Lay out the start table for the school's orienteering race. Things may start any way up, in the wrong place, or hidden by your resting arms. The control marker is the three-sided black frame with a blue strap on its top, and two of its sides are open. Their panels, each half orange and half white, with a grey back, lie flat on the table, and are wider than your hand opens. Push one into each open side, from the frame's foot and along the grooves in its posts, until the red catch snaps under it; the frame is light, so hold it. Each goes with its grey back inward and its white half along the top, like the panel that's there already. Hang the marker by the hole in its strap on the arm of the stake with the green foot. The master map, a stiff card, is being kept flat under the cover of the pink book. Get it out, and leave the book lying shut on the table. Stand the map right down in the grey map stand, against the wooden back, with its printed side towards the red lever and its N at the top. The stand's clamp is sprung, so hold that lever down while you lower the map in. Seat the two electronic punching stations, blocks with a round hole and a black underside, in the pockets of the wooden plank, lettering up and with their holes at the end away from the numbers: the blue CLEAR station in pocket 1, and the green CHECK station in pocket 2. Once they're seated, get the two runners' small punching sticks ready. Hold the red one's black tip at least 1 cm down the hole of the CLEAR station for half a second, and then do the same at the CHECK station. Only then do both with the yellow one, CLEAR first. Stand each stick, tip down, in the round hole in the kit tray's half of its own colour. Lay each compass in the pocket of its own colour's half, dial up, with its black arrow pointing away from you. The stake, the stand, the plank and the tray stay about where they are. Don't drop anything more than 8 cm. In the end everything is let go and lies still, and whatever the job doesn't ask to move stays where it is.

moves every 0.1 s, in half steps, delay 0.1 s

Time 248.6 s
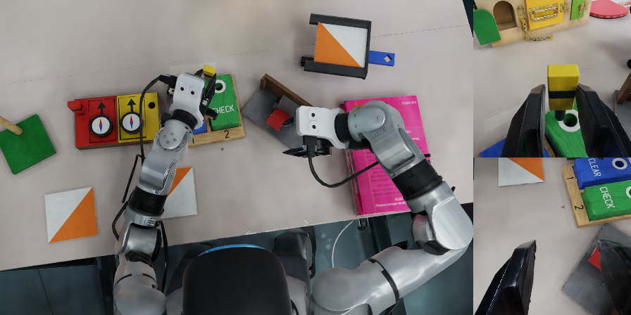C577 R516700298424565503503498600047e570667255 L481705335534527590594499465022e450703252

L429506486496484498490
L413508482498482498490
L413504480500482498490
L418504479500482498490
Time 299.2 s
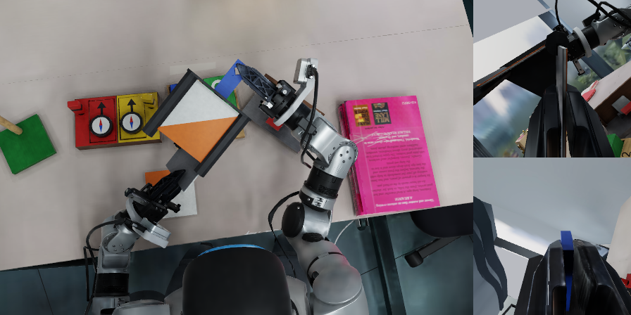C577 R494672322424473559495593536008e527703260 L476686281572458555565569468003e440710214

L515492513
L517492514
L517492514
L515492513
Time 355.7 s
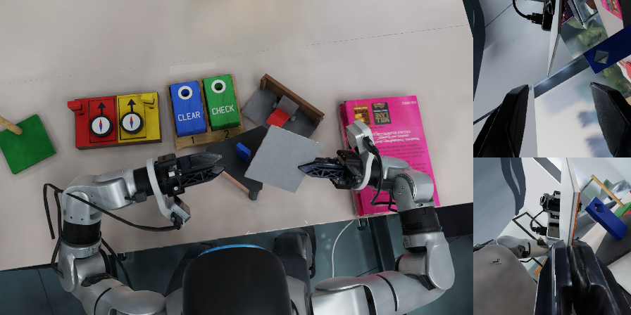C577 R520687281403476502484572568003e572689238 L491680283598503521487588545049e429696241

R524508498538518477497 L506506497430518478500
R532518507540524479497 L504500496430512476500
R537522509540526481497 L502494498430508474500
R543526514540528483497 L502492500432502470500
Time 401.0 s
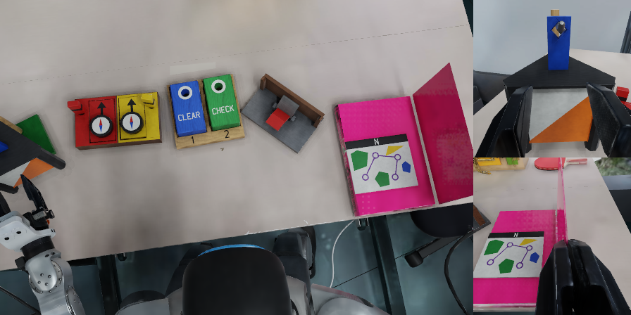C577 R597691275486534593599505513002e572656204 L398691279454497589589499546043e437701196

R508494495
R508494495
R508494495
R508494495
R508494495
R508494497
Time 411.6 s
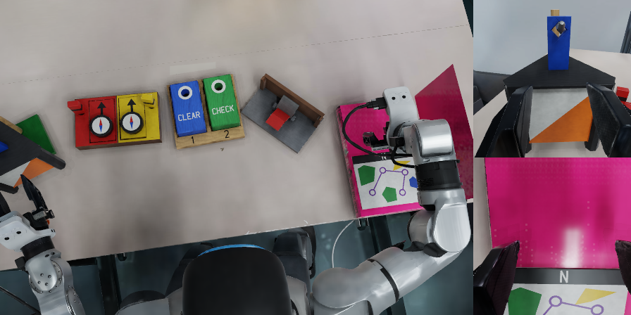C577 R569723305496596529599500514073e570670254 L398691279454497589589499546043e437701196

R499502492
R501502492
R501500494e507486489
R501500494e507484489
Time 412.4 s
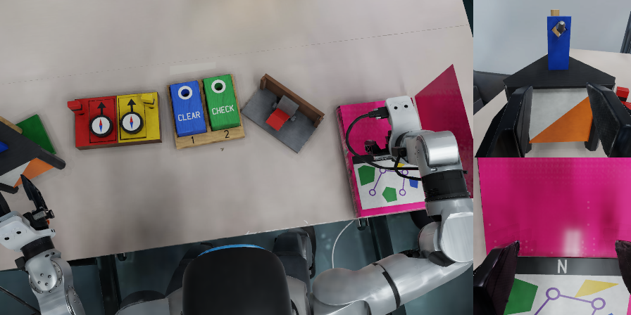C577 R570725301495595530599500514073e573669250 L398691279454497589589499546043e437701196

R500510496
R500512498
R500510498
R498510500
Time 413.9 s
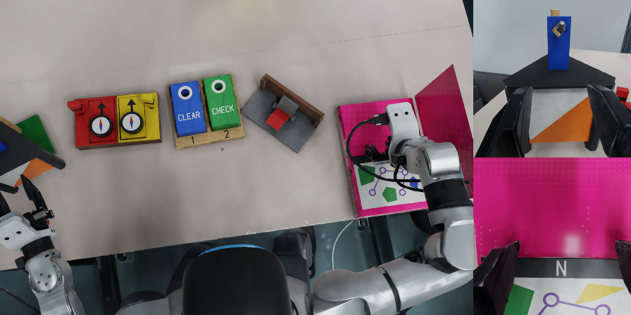C577 R571727299495594535599500513073e574668245 L398691279454497589589499546043e437701196

R498516448490500501500
R498516456490500501500
R495514459490500501500
R498514458490500501500
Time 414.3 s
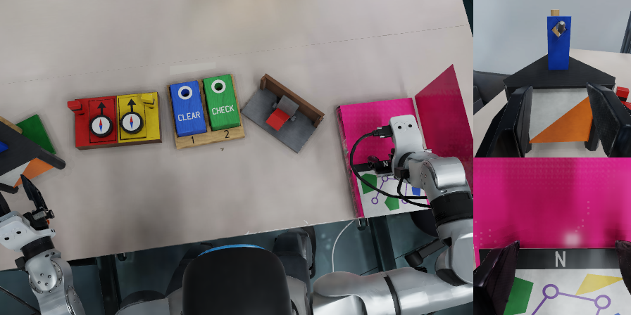C577 R572727294496594534599500513073e576664241 L398691279454497589589499546043e437701196

R497516460490500503500
R499514468492500503500
R501514468492500501500
R501516464490500501500
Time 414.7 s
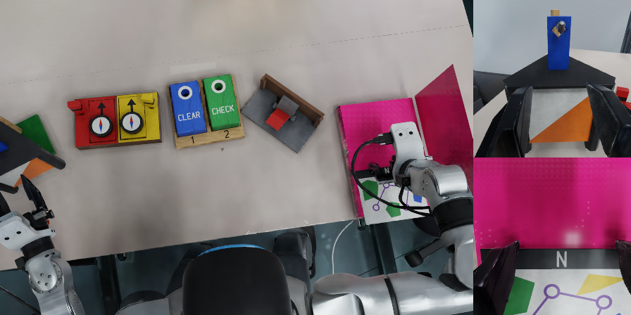C577 R572727291496594534599500513073e576661239 L398691279454497589589499546043e437701196

R501518464490502501500
R501518466490502501500
R501518470490502501500
R500518474490502501500
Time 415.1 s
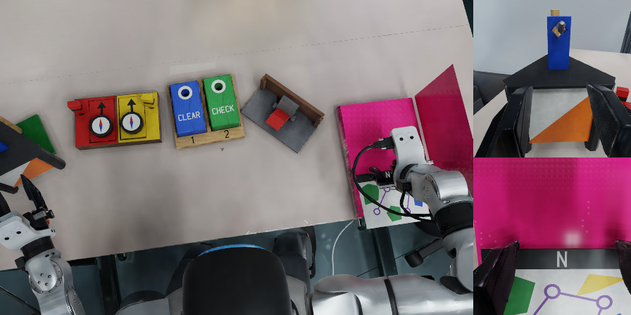C577 R572727289496594535599500513073e576659238 L398691279454497589589499546043e437701196

R500520476490502501500
R500520476490502501500
R500500500500500500500
hold
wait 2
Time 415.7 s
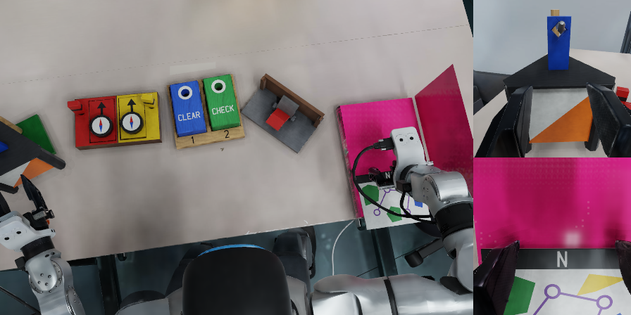C577 R572727289496594535599500513073e576659238 L398691279454497589589499546043e437701196

R500502496
R500502496
hold
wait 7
R484482505497498510460
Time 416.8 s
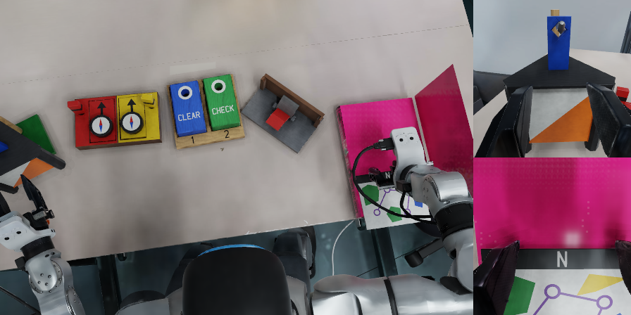C577 R572727289496594535599500513073e576659238 L398691279454497589589499546043e437701196

R465462513498494518460
R435456531505490535468
R414460547514486549487
R415470549523488560495
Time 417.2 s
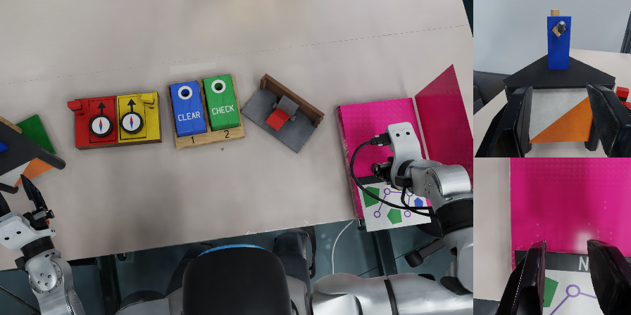C577 R562723291477592532597518519028e576660238 L398691279454497589589499546043e437701196

R426470548531490563500
R446466544543494560500
R452460540551496561500
R468450527555498559500
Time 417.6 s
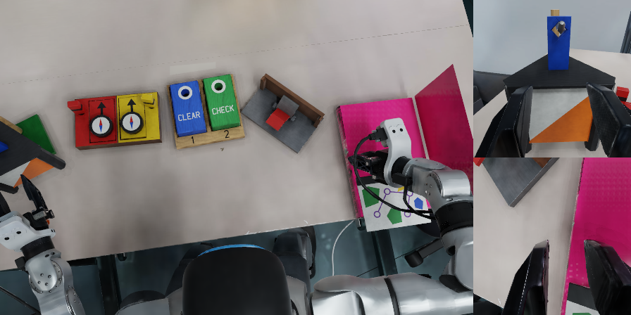C577 R552722294446572544584548526027e577664237 L398691279454497589589499546043e437701196

R476438522561500559500e509530469
R488436499559502561500e510538457
R497428484557504561500
R511422461549514558500
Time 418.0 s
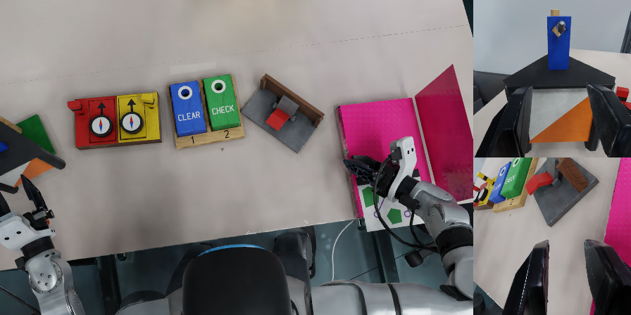C577 R549715292427534560563567539027e578668229 L398691279454497589589499546043e437701196

R522434432535522561500
R535440419523530556500e491520395
R544446413516534550500
R552458410506532547500
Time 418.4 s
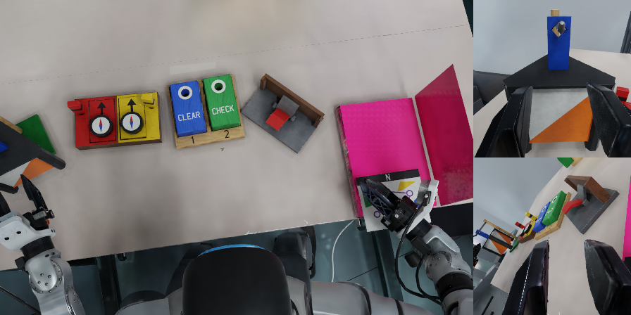C577 R556709276435503576546581536027e576672214 L398691279454497589589499546043e437701196

R554472406502530548500
R558502411496534552500
R562528415489536553500
R546558434480530546500
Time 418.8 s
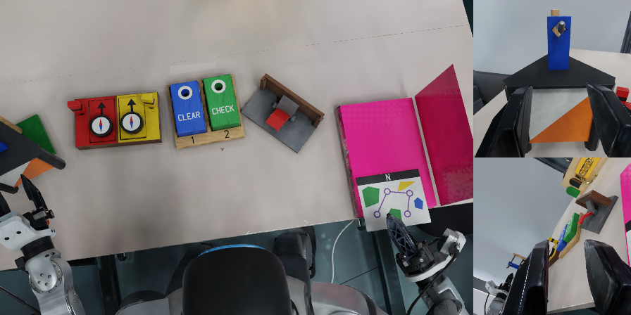C577 R565707261453487587525593528027e571675201 L398691279454497589589499546043e437701196

R529578446470520542500
R509584467467510533500
R498582478466504527500e482548502
R485568485470498522500e480542498
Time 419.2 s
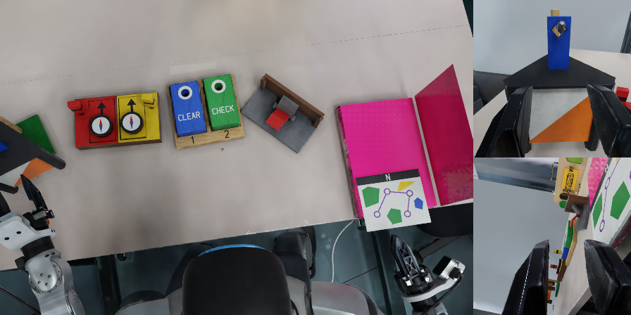C577 R568719256463491593505599512027e569683200 L398691279454497589589499546043e437701196

R477558488473494516500
R486532495485494507500
R493518493492498503500
R495510492
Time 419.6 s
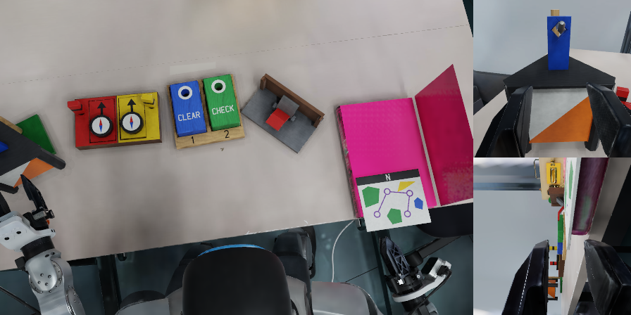C577 R566726255461498592498600502027e567687201 L398691279454497589589499546043e437701196

R497508492
R497508492
R497508492
R497506494
R497506494
R497506492
R497506494
R497506492
R497506492
R497506492
R497506492
R497506492
R497506492
R497506494
R497506494
R497506494
R497506494
R497506492
R499506494
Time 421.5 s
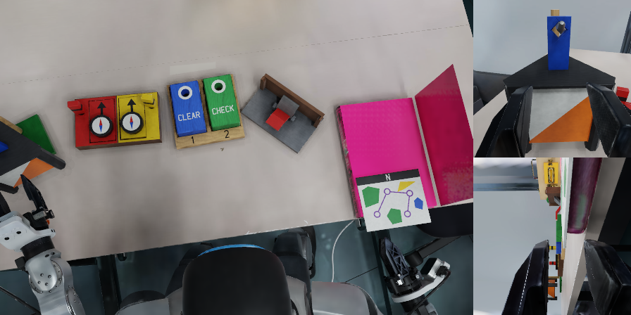C577 R566726255461499592498600501027e567688201 L398691279454497589589499546043e437701196

R499504494
R499504494
R498502496
R491504509
R486504523500500498500
R486500527
R492496527
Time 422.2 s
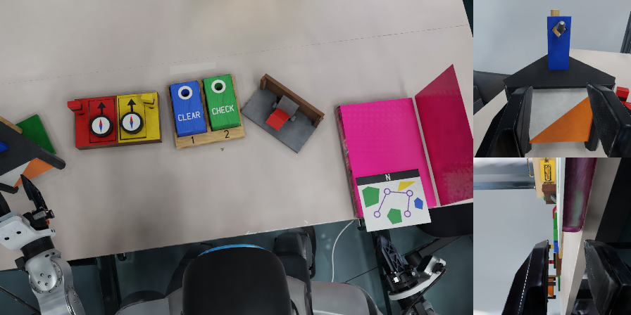C577 R563727258460500591499600499027e566689200 L398691279454497589589499546043e437701196

R492496523e481520490
R492498521e479524490
R492498517
R497496514
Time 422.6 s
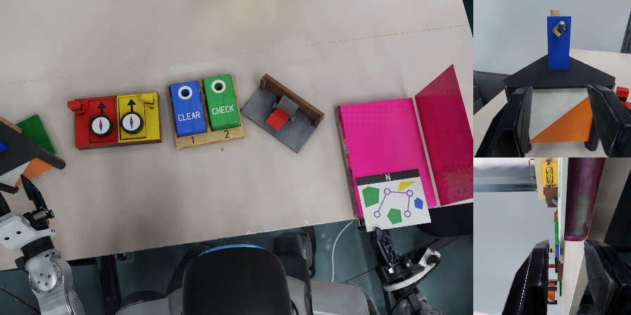C577 R563727261461500592499600500027e564691200 L398691279454497589589499546043e437701196

R495498514
R493498515e486516497
R493496515e482520496
R495496510
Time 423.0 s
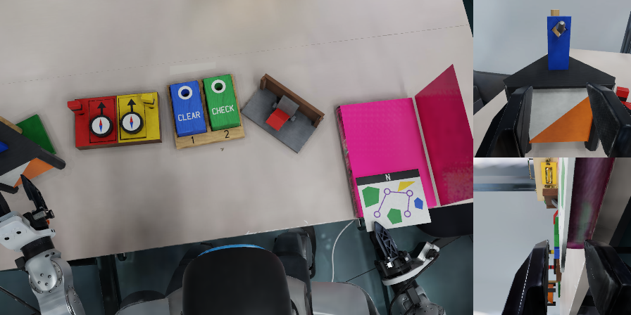C577 R561727263461499592498600500027e563692200 L398691279454497589589499546043e437701196

R499496506
hold
hold
hold
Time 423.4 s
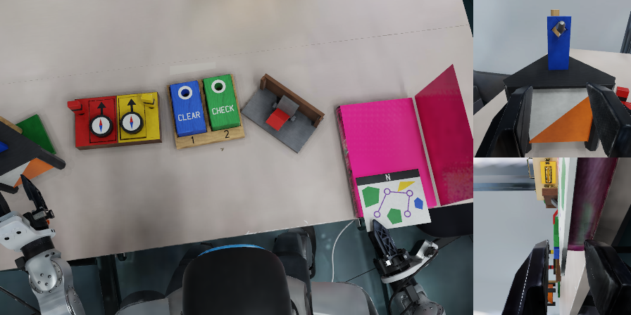C577 R561727264461500592499600500027e562694200 L398691279454497589589499546043e437701196

hold
R500498502502500498473 L500500500500502500480
R500498500502500498473 L500500500500502500480
R500500500502500500487 L500500500500502500489
hold
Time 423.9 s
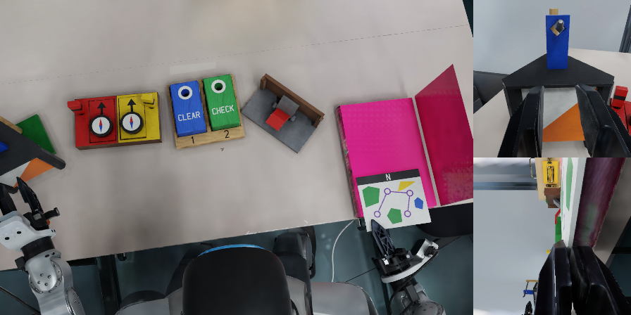C577 R561726264460499592499600501003e562694200 L398691279455497589589499545024e437701196

hold
hold
hold
hold
hold
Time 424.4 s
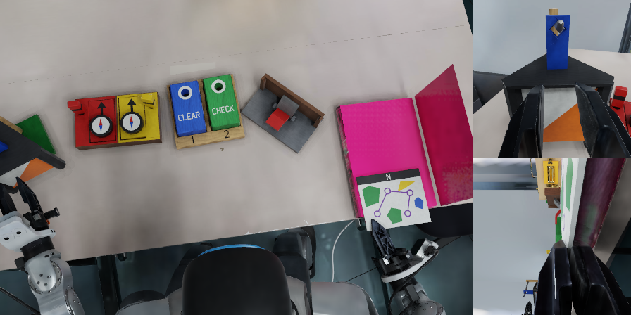C577 R561726264460498592499600502003e562693199 L398691279455497589589499545024e437701196

hold
R498476496496500500497 L522500502498512496500
R500450496 L544500506499526492500
R483424509508492497497 L572500508497542486500
R466412525525484492497e487496483 L583502511497552484500
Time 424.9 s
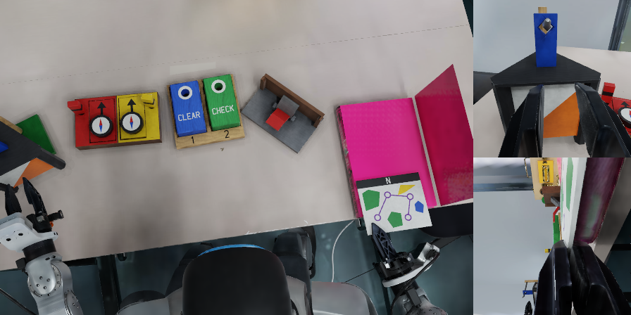C577 R559720263459500591500600500003e561691197 L406692280471500596595495529024e436699194

R447416532535478487497e484516495 L597502512498560482500
R441428529538476483497 L603502511498564480500
R435438529538472481497 L608502509496566478500
R435442529540472481497 L610504507494566477500
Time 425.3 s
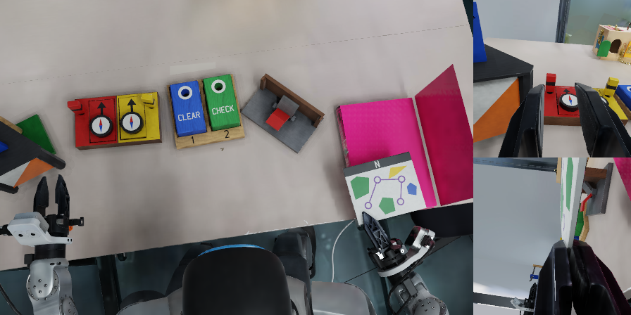C577 R550711268447489584506598517003e560693196 L421691282504502600599486497024e434696193

R433444526540472483497 L610508507494566475500
R432448524540472483497 L606510507492566475500
R432454524538472483497 L606508507494568475500
R432458524538472483497 L606508505492568477500
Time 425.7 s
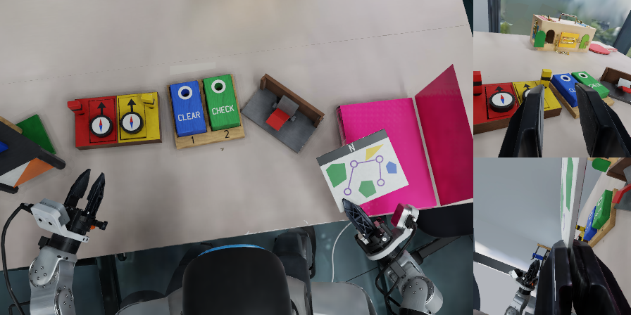C577 R539703272433478571511592539003e560697201 L440691283544502590587474458024e430694197

R430462522538472483497 L604512503492566475500
R430466522538470483497 L604512501490566475500e484520567
R430470522540470483497 L602512501490566477500
R430474520538470483497 L604514501490566479500
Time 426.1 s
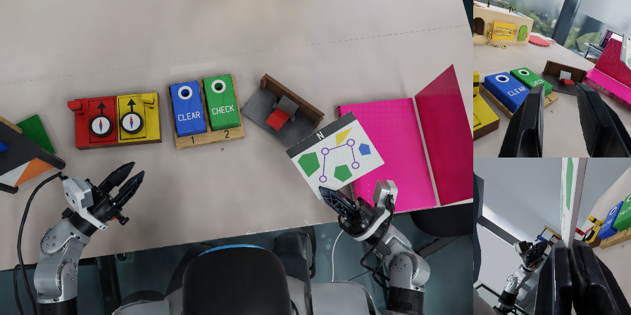C577 R528698277420472554511580558003e561701210 L458691285576495565560464428024e426696209

R430478518537472485497 L600516501488566481500
R432482518538470483497 L598516500488564481500
R436486517535472485497 L590518500488558481500
R442492517531474485497 L582516499489554483500
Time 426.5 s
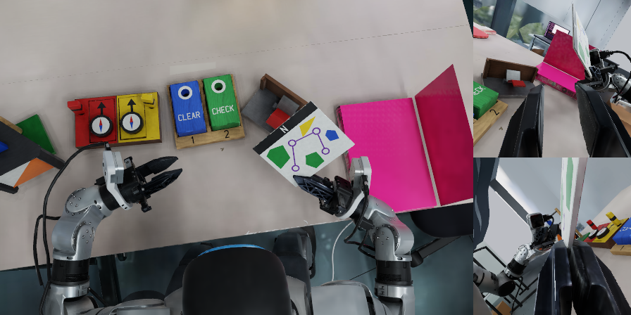C577 R516695281410471534507566575003e561705221 L475691285594487533524456413024e427699225

R449496514529478488497 L574514498491544487500
R453496512527480488497 L568506500493536491500
R461498511525484492497 L560502501494522495500
R465496507523484494497 L554496503498512498500
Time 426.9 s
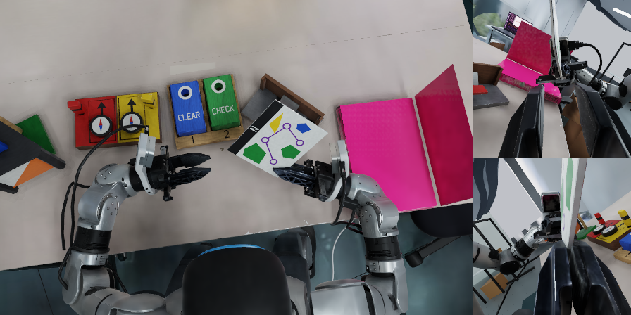C577 R508696284405474519502554584003e560706230 L487693286597481513502452412024e431702235

R478496504514490497497 L536496501
R488492501510494499497 L520494500
R494488497508496501497 L510492499
R494486497508496501497 L510492497
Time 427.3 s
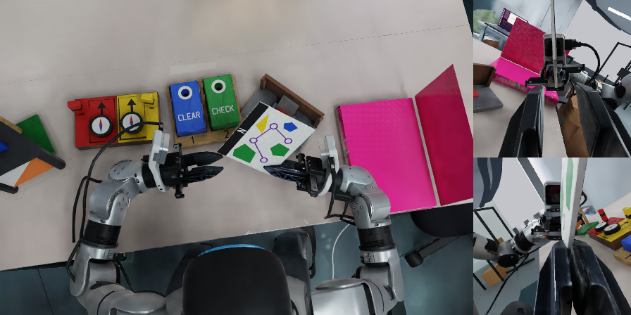C577 R506697285404475515500552586003e559707234 L490693286597481512502451413024e433703237

R496484498508496503497 L510492497
R496484500508496503497 L510492499
R496484500508498503497 L508492499
R496484500508498501497 L508492499
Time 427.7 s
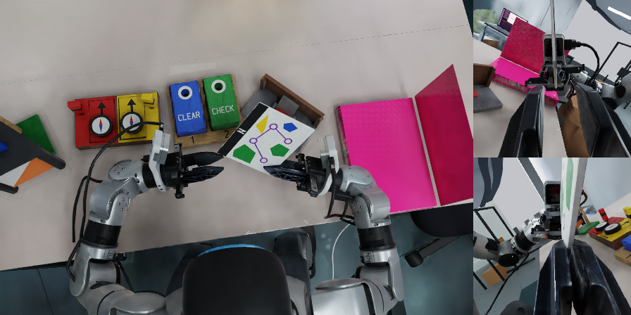C577 R506697285404475515500552586003e559707234 L490693286598481512502452413024e433703237

R496484498508498501497 L508492499
R496484498508498501497 L508492499
R496484498508498501497 L508492499
R496486498506498501497 L506494499
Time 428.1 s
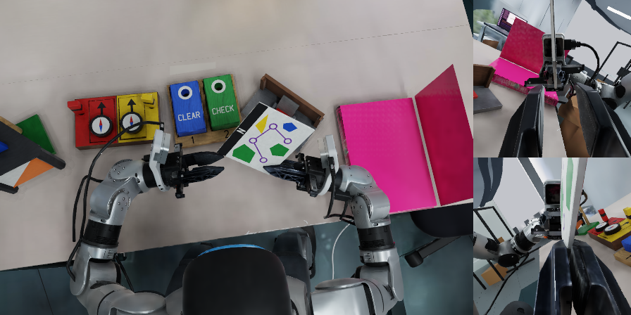C577 R506697285404475515500551586003e558707234 L491693286598481511501452412024e433703237

R496486498506496503497 L504496498
R498486498506496503497 L502496498
R498486498506496503497 L502496500
R496484498508498501497
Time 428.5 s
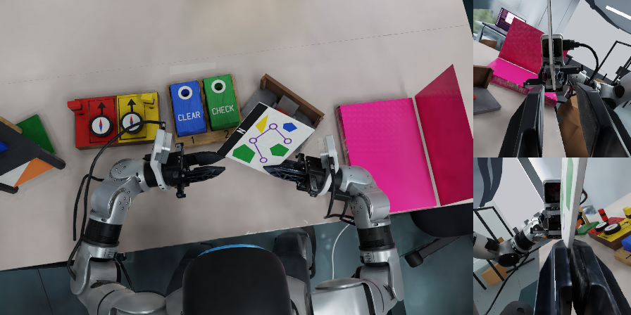C577 R506697285404475515500551586003e558707234 L491693286598481511500452412024e433703238

R496484500508498501497
R496484500508498501497
R496484498508496503497
R496484498508496503497
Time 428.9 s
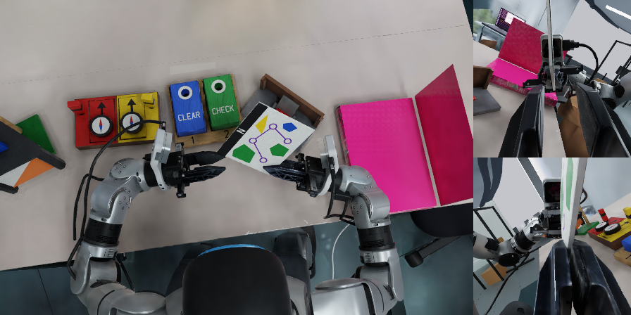C577 R506697285404475515500551586003e558707234 L491692286598481511500453412024e433703238

R496484498508496503497
R496486500506498501497
R496484500508498501497
R498488498506498501497
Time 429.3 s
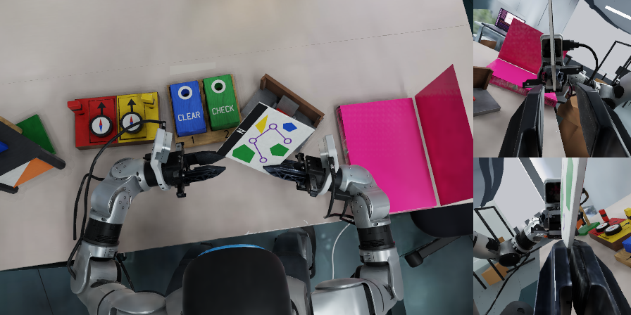C577 R506697285404475515500551586003e558707234 L491692286598481510500452412024e433703238

R498488500
R498488500
R498488500 L520502502496500500500
R498490498 L534502505494502499500
R498490498 L532502503
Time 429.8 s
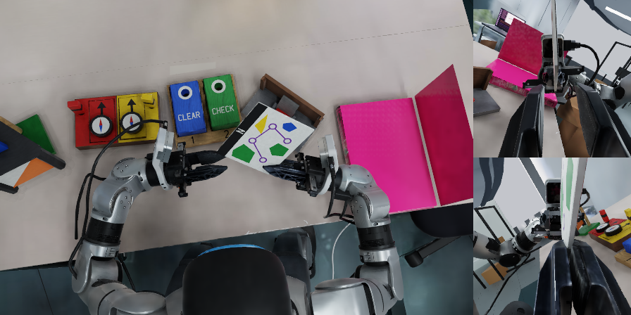C577 R506697285404475514500550586003e558707234 L494692286597481511500451413024e434703239

R498490498 L528500502
R498490498 L524500502
R498490500 L526498500
R498490500 L522498500
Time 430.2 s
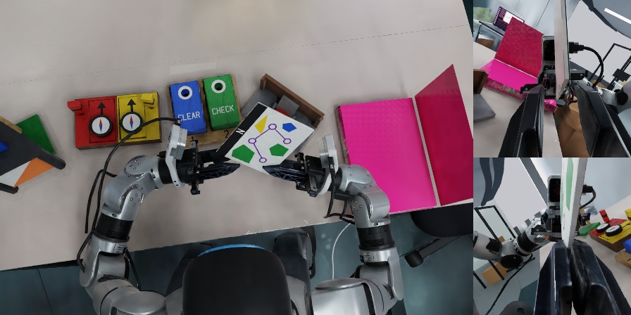C577 R505696285404475514499550587003e558707234 L498692287598481510499450414024e437704240

R500492500 L516498499
R500494500 L514498499
R500496500 L516498499
R500496500 L518496500
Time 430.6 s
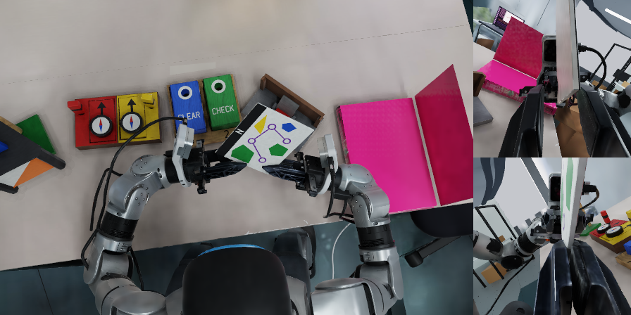C577 R505696285404475514499549587003e558707234 L501692287598481510499450414024e438705241

R500494500 L516498499
R500496500 L510500499
R500496500 L506500499
R500496500
